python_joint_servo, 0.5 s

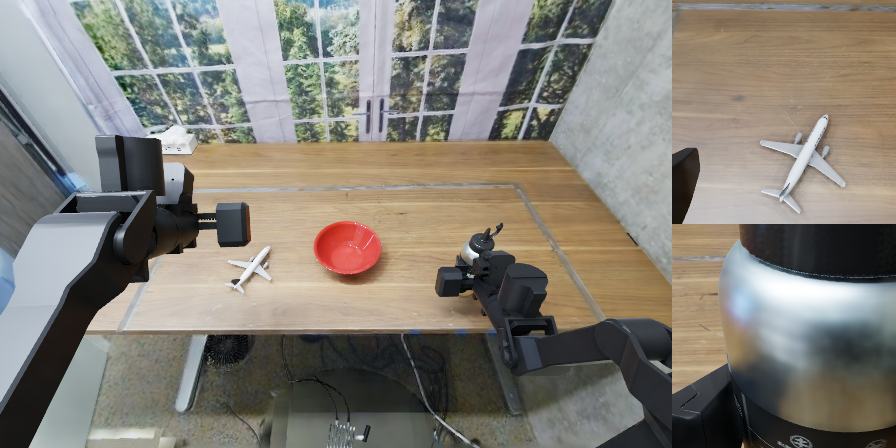R joints 0 96 22 58 0 0, 406 -252 96, 96 -1 -28, 0 -100 0, 49. L joints 1 71 73 -44 -1 0, 354 260 282, 75 3 -66, 3 -100 -1, 86. Camera -4 43 650, 69 0 -73, -2 -100 -1
right.servo_j([-0.002, 1.683, 0.391, 1.005, -0.001, 0.001])
right.gripper.move(0.049)
left.servo_j([0.020, 1.233, 1.277, -0.767, -0.018, 0.000])
left.gripper.move(0.086)

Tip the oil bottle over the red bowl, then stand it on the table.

right.servo_j([0.030, 1.383, 0.552, 0.548, -0.001, 0.001])
right.gripper.move(0.017)
